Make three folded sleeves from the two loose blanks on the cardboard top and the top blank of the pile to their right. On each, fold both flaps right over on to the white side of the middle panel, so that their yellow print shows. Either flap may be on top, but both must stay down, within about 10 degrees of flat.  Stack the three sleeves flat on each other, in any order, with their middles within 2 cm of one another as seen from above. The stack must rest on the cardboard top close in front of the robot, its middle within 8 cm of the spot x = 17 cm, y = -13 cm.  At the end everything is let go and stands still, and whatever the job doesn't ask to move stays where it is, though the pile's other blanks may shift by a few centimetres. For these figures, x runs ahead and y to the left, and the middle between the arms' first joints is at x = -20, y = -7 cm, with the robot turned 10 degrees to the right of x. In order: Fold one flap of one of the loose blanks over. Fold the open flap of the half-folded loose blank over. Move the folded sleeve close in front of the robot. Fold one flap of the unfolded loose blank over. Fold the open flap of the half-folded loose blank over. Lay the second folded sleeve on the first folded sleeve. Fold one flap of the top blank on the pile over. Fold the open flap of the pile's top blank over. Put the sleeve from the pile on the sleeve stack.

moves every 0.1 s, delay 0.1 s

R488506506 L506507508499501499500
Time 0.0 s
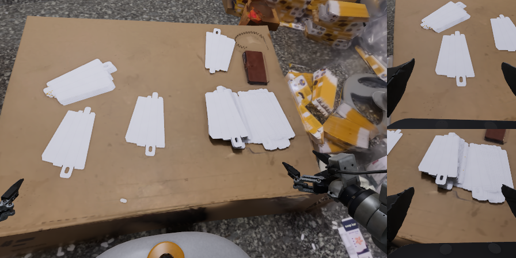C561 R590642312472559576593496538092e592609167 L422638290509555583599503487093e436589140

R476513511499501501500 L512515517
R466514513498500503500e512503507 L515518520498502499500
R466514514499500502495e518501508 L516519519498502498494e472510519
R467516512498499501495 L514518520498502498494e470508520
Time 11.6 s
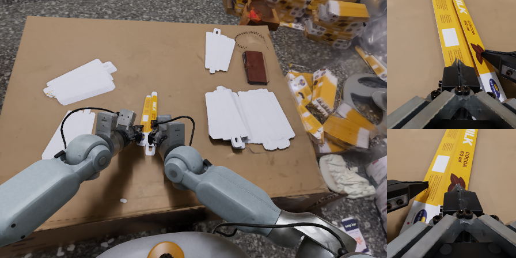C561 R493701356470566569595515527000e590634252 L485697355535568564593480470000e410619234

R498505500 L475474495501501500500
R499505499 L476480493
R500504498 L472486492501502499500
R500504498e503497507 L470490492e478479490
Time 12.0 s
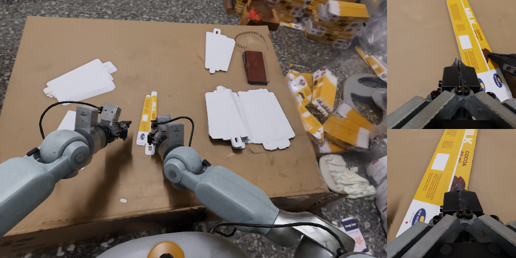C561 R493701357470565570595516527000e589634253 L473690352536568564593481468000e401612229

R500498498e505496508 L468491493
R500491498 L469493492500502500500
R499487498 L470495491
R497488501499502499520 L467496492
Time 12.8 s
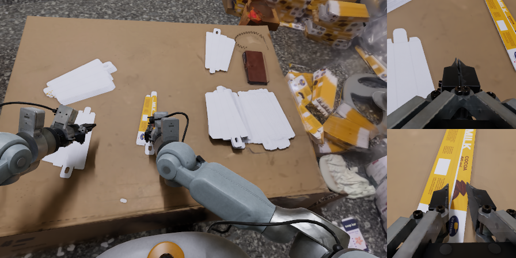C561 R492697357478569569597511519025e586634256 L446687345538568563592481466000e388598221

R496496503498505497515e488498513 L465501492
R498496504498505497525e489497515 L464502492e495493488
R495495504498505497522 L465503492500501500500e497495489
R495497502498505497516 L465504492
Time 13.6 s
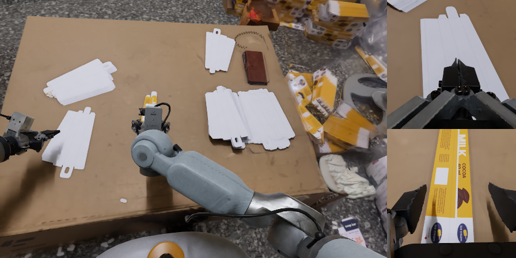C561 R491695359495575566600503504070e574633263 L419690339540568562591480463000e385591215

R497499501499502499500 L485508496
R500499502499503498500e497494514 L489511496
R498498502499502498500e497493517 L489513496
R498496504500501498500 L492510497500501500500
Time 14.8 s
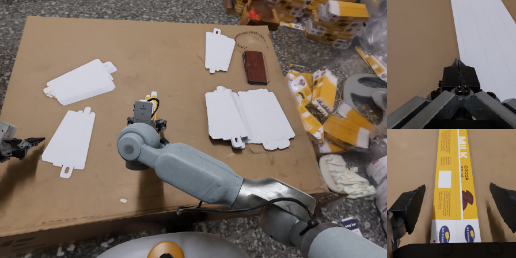C561 R489694359501576565600499499071e570630271 L409698336539568562591481463000e386593216

Re500495509
R501499502 L502499500
L502499500
L502500500
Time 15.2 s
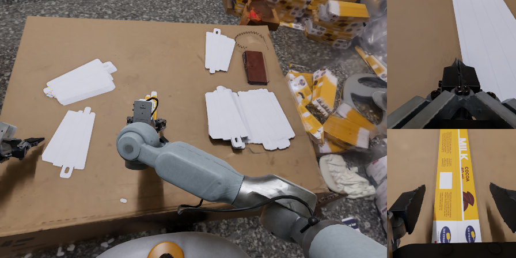C561 R489694360501576565600499499071e571629272 L409698336540568562591481463000e386594216

hold
hold
hold
hold
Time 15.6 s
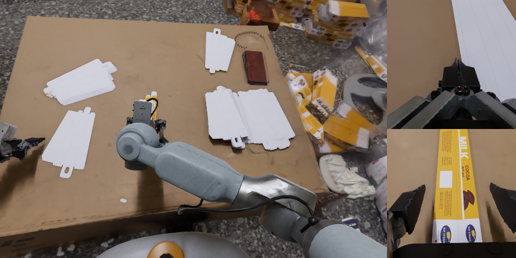C561 R489694360502576565600499499071e570629272 L409698336540568562591481463000e386594216

hold
R499511502499500500500
R498521504499499500500
R499518502
R500512501
R498509500e500496506
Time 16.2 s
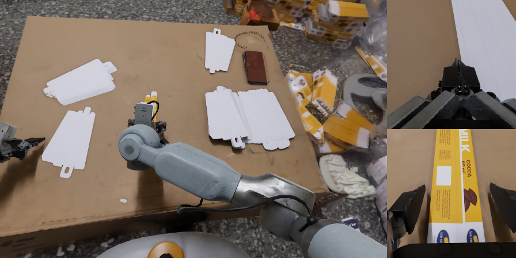C561 R489700361501577564600499499071e570629273 L409698336540568562591481463000e386594216

R498508499e501495508
R499504501
R500502501500500500473
R499501500500500500473
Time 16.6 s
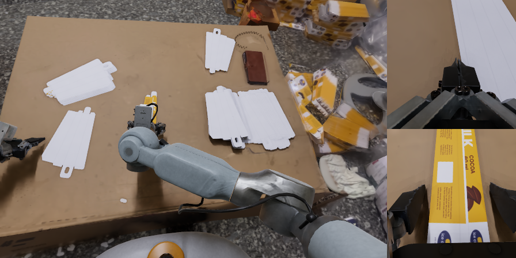C561 R489702361501577564600499499065e570628275 L409698336540568562591481463000e386594216

R499501499499500500480
R500502499499500500490
R500502499499499500490
R500501499500499500490
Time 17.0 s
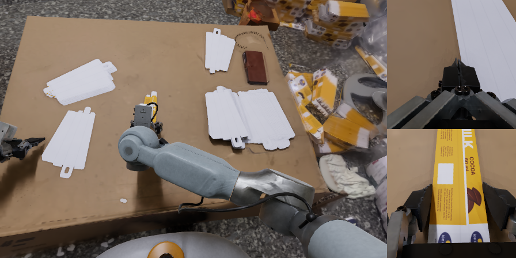C561 R489702361501577564600499499055e570628275 L409698336540568562591481463000e386594216

R500497498
R501493498
R499485499
R498478500e505494509
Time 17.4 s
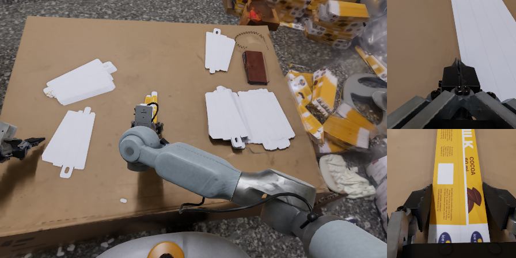C561 R490701360501577564600498500055e571627275 L409698336540568562591481463000e386594216

R497483502e504495508
R497490504
R498498500
R499498500
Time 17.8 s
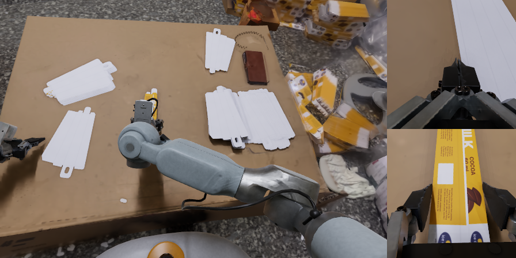C561 R489696361501577564600499500055e572626277 L409698336540568562591481463000e386594216

R499498500
R499498500
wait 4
R502497486500497500490
R505494471500494500490
R504495471499494500490
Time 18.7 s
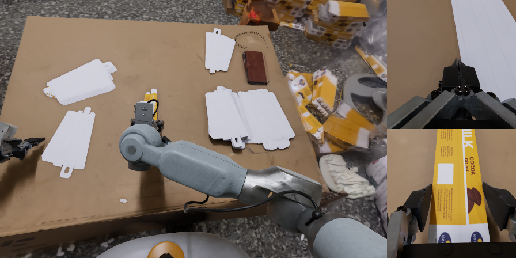C561 R491695356499577564600499503055e576627275 L409698336540568562591481463000e386594216

R502496471499494501490
R503496468500493501490
R504499470500494500490
R503501469500494500490
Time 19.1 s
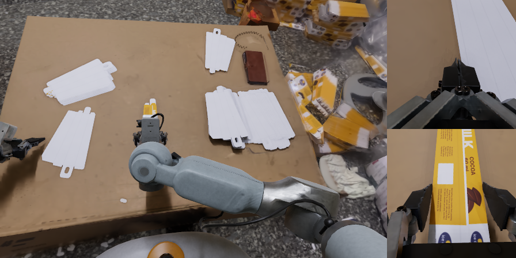C561 R493695344493577563599499511055e585628271 L409698336540568562591481463000e386594216

R504502467500493500490
R504505470499494500490e517504481
R503508472500494501490e515505480
R504513470500493501490
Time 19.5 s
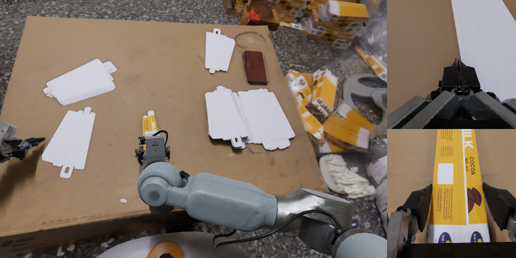C561 R494696333487577563598500520055e592629265 L409698336540568562591481463000e386594216

R506514474499494500490
R501510487
R498507498e498503493
R500508500e497504494
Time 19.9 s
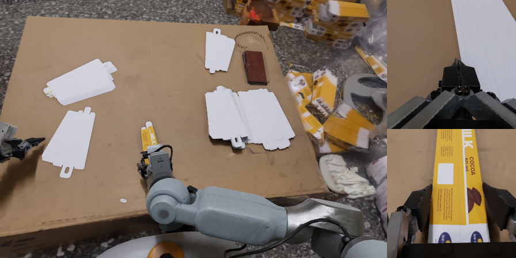C561 R495700326484577562597500525055e596629261 L409698336540568562591481463000e386594216

R500507499
R500502502500501500518
R500501502500501500518
R500501501500500500514
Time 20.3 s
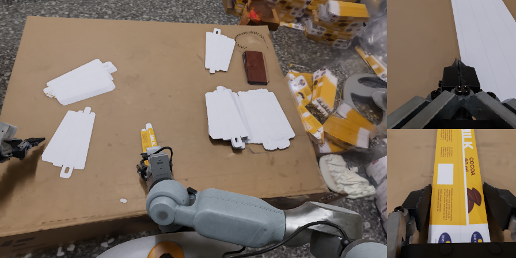C561 R495702326484577562597500525067e596630260 L409698336540568562591481463000e386594216

R500500501500500500505
hold
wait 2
R500493500
R500486500
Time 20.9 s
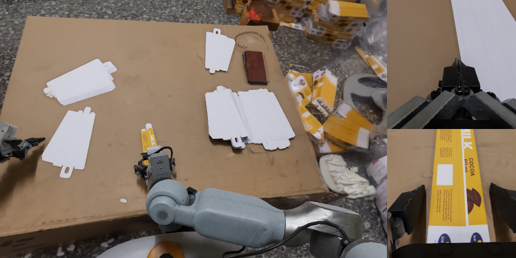C561 R496701326485577562597499525072e596630260 L409698336540568562591481463000e386594216

R498473500
R499465501
R497474502e500502495
R498489501e499503493
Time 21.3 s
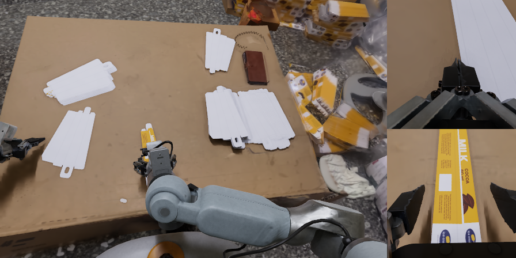C561 R495691327485577562597499525072e596629261 L409698336540568562591481463000e386594216

R499500498
hold
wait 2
R485496502501496501500 L501507500
R472492504503493503500 L502513500
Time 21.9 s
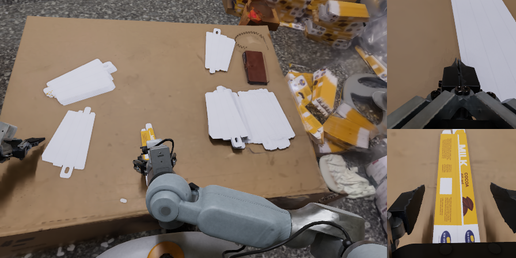C561 R493691326483577562596500527072e595630260 L410699336540568562591481462000e386594217

R466493505504492503488 L501514499
R467498504504491502488 L498511499
R466499505503491502476 L500506500
R468500505503492502482 L503504498
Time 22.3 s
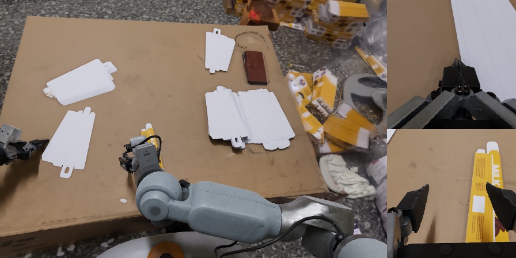C561 R479688328471572563592503539057e590630264 L411702337540567562591480462000e387597217

R467500506504492502473 L511504497
R467502505503491502481 L520504495
R467503506503491502473 L524504494
R468504507504492502481 L524504494
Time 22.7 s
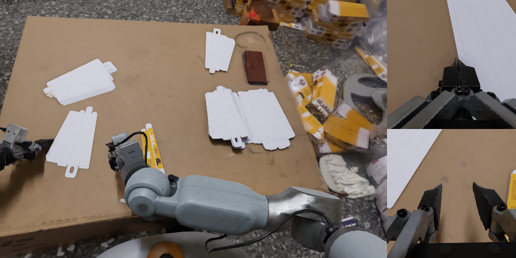C561 R464687330460568562586504550028e584629269 L417702337540567563591481463000e388597217

R468507506504492502473 L516504495
R469509505504492502481 L509504496
R483507504502496501490e490500503 L502504496
R487511503501496501500 L497501497
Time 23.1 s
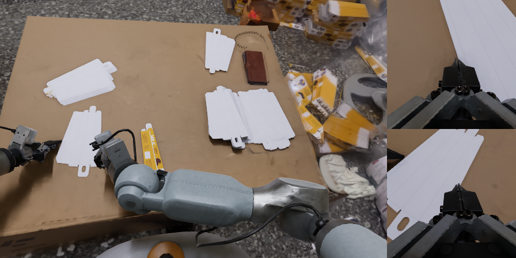C561 R452689332452563561581505559000e578628273 L421702336540567562591481462000e388597216

R484513503502495501500 L494498497
R485513505503495501500 L492496497
R492508502501497500500 L495497499
R496509503501498500500 L498496497500497500500
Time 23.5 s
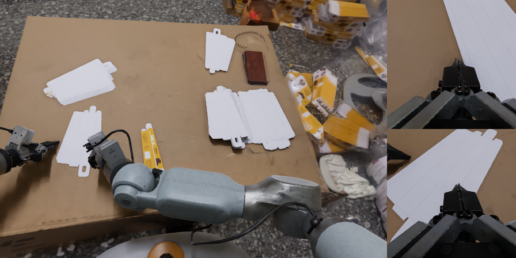C561 R447693333447561559577505564000e575628274 L419702335540568562591481462000e387596215

R493509502501498501500 L499494495500494500500
R494510501501498500500 L500495493500494500500
R497506501 L501496496500497500500e500500491
R497504501501499500500 L500497498500497500500e501501492
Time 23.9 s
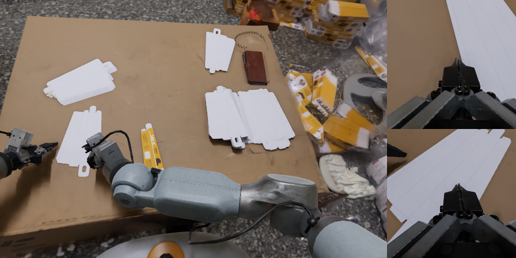C561 R444696333445560558575505566000e573628274 L419700333536568564593481469000e386594212

R496505501501498501500 L499496499500496500500
R496506501 L501497496500496500500
R497506502501499500500 L498496496500496500500
R496505501501498500500 L499496497500496500500
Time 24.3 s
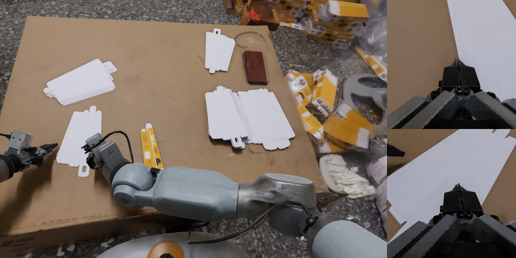C561 R442697334443559557573505568000e572628275 L420699332532568566594481474000e386594210

R497505500 L499496498500497500500
R500503502 L500497499
L497499500
L497499501
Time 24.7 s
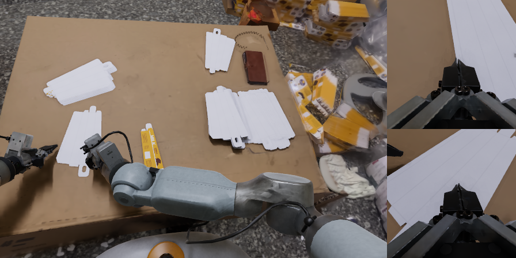C561 R442698334442559557573505569000e572627275 L420698331531568566595480476000e386593208

L497499501
L497500501
L497500501
L497500500
L497500500
L498500500
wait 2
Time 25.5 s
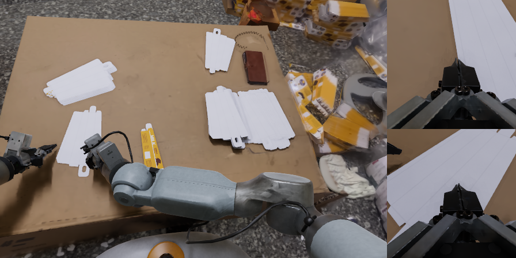C561 R442698334442559557572505569000e571627275 L419698331531568567595480476000e386594209

hold
L499502503
L499505506
R499506503 L501508505
R499512505 L502511502
R500513504 L502511499
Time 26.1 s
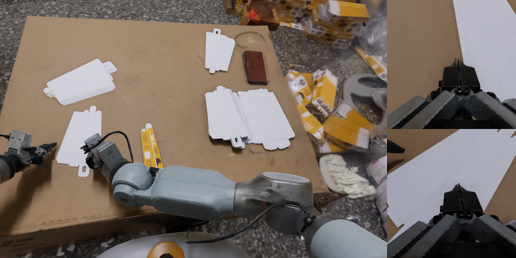C561 R441700335442559557572505569000e571627275 L418701333530568567595481477000e387595210

R501512501 L503508500
R500507500 L506504501
R502506498 L509503499
R503506498 L510503498
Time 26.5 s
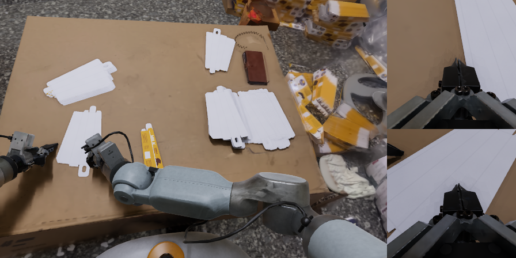C561 R441702336442558557572505569000e569628275 L419702334530567568595481477000e388597210

R502506498 L512502498
R502506498 L510498497
R503506498 L508494497
R503506498 L507489498
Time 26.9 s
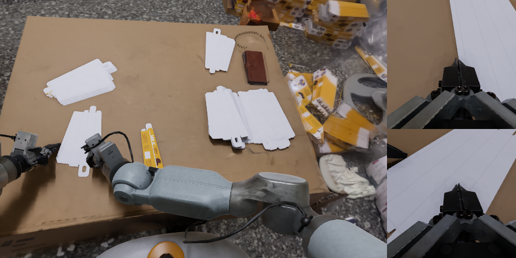C561 R441702336442558557572505569000e569628275 L421701334530568567595481477000e387596210

R503506497 L509486499
R503506497 L514485500
R503506497e500497505 L517486500
R503506497e500497505 L522488501
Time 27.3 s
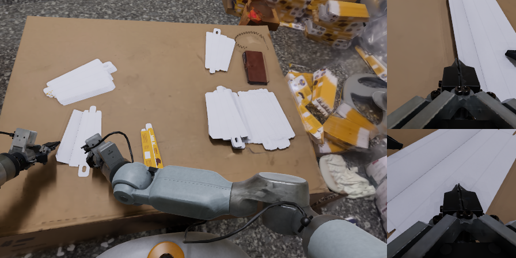C561 R441702336442558557573505568000e569627275 L423696334529568567596482477000e386594209

R503506497 L525490501
R503506497 L529496500e505509497
R503506497 L531501498e507513498
R503506497 L527510496
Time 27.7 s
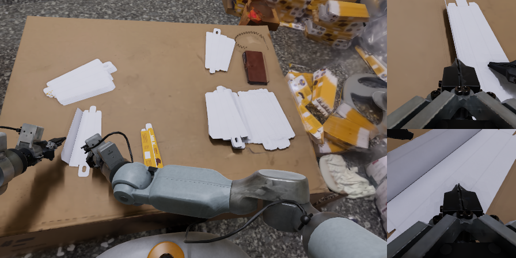C561 R441702336442558557572505569000e569627276 L430692336530567568595481477000e387596209

R503506497 L520518494
R503496498498504500500 L509524494
R504486498496508500500 L505521497
R510488498495509501500 L501513499
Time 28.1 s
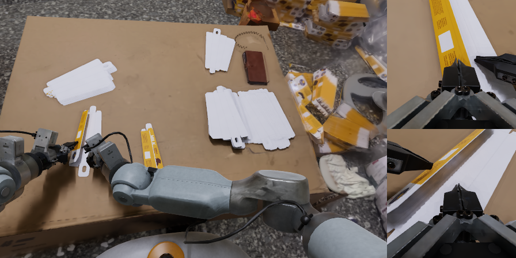C561 R443701336446560559576505564000e570627276 L435699335530568567595481477000e390600209

R513492499496508503500 L500507500
R517501500496507501500 L500503501
R510501500498504501500 L502502500
R506498500499503501500 L502502500
